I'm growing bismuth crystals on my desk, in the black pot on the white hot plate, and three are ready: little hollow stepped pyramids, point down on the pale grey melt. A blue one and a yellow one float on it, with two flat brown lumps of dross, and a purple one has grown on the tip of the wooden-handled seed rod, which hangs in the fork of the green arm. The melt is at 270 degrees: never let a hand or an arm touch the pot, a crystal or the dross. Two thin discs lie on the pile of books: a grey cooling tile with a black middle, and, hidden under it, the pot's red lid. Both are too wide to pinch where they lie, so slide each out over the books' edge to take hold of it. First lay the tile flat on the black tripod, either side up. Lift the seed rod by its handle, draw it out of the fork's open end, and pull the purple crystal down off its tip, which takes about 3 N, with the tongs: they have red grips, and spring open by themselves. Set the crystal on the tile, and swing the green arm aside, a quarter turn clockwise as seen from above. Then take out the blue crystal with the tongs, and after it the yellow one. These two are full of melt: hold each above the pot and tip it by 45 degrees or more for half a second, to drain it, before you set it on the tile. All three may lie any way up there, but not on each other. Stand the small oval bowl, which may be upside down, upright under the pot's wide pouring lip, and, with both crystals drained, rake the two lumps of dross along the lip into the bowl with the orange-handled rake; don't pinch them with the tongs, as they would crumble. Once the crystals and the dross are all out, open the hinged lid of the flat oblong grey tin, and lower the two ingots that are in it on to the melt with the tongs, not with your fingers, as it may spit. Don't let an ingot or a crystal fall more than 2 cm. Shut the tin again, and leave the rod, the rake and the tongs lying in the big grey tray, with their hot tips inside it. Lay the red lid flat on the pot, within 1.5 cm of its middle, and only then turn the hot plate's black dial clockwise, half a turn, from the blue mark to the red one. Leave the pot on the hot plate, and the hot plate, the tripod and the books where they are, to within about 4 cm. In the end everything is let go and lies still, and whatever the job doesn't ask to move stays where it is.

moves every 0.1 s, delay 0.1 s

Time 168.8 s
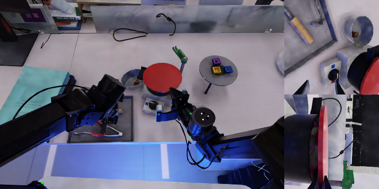C560 R526653345463512592496401512005 L480649327516584553526445579029

R500503500501500500521
R500504500500500500540
R500506499499500499527
R501506499499500499514
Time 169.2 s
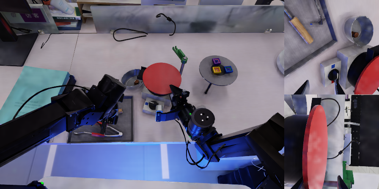C560 R526652346463510592497401510048 L480649327516584553526445579029

R501506499
R505506490
R509506481
R512498474
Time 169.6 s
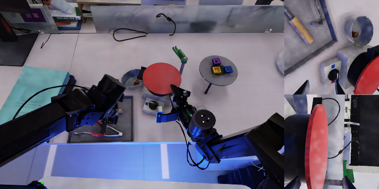C560 R527653343463511592497401510049 L480649327516584553526445579029

R512490471
R516476472498502500500
R518468475496502500500
R534474482491507508500
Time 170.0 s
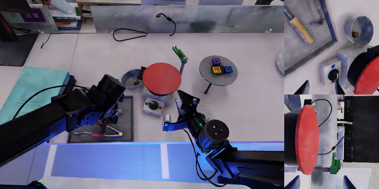C560 R532639332463505593500400506049 L480649327516584553526445579029

R548489488486510514500
R557503494483513520500
R557506497483513523500
R556509499483513524500
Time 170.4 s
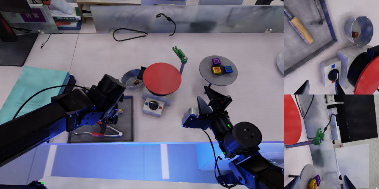C560 R553632329477508597526404514049 L480649327516584553526445579029

R555507499483512525500
R547505499485510523500
R539505498487509521500
R526507498490506515500
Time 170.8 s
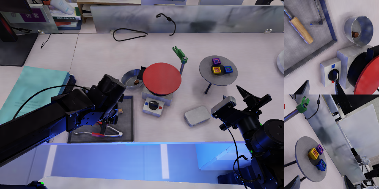C560 R574631329490517598556419520049 L480649327516584553526445579029

R517507498492504511500
R507507499494501507500
R502506499496500504500
R499506499497500502500
